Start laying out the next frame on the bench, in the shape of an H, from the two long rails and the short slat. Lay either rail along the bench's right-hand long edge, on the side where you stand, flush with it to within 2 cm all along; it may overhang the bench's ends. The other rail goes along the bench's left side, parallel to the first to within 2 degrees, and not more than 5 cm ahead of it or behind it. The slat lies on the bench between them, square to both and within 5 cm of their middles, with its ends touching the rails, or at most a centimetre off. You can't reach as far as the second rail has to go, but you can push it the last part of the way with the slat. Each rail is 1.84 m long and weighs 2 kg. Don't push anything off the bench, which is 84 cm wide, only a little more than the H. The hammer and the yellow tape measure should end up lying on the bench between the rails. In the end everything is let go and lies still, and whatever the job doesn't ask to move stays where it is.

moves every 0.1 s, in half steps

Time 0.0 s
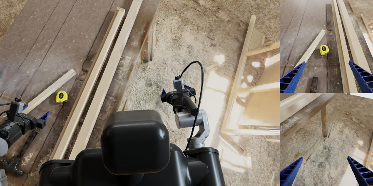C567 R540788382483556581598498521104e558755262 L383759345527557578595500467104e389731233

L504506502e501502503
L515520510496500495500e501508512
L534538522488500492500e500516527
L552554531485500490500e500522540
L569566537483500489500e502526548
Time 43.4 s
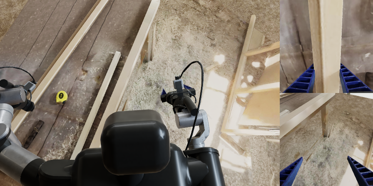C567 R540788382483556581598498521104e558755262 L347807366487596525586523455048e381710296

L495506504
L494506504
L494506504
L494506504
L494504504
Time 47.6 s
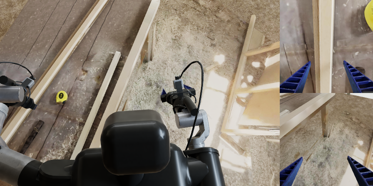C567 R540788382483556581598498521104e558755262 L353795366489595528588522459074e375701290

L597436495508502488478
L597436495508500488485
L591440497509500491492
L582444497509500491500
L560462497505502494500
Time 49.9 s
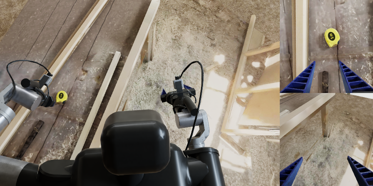C567 R540788382483556581598498521104e558755262 L385784365499593536591516461056e371693283

L605568488502504492500e512562513
L622566486505502489500e513570509
L633560485509500487500e518574505
L641546487512500481500e521576499
L638530490514498478500e523572494
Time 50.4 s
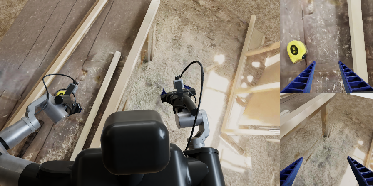C567 R540788382483556581598498521104e558755262 L413797363507590543592511462056e374709285

L624514491514494478500e523566489
L607502492513494480500e522556489
L584496494511494483500e516542490
L552496495506496488500e510524494
L522498496501500494500e505510496
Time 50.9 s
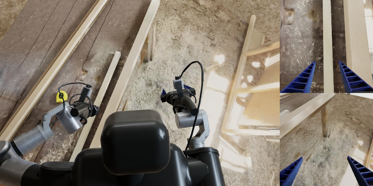C567 R540788382483556581598498521104e558755262 L436798362518583553595500468056e379721283

L505500498
L504500497
L504502497
L504502497
L504502497
L504502497
L504502497
hold
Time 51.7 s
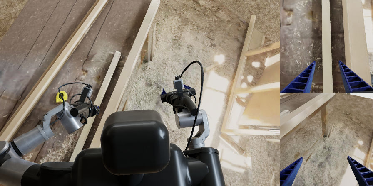C567 R540788382483556581598498521104e558755262 L436798362518583553595500468056e380722283

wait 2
L500510500
L500520500
L498542499
L499560497
L497558496
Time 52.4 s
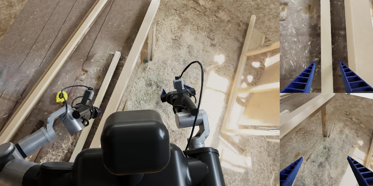C567 R540788382483556581598498521104e558755262 L437807362519583553595499468056e382726282

L498548499
L497534501
L499528497
L498514499502500501460
L500506500502500501460
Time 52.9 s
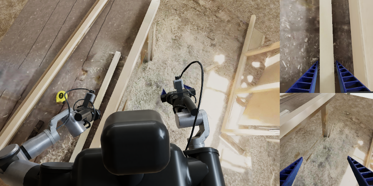C567 R540788382483556581598498521104e558755262 L437814362518583553595500468043e384729281

L500502500500500500460
L502500501500500500474
L502500501500500500474
L500500500500500500474
L500490500
L502482501
